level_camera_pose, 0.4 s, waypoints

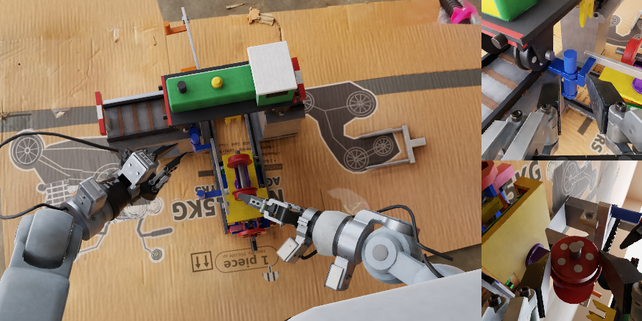R 16 1059 221, -80 43 42, -50 -86 -7, 44. L -118 1019 304, 63 46 63, 70 4 -72, 23. Camera 1206, 0 96 27, 100 0 0
R504765305420543542450414493044 L470755326563546563570504428023

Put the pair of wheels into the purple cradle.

R504767305421543543450414493000 L470755326563546563570504428022
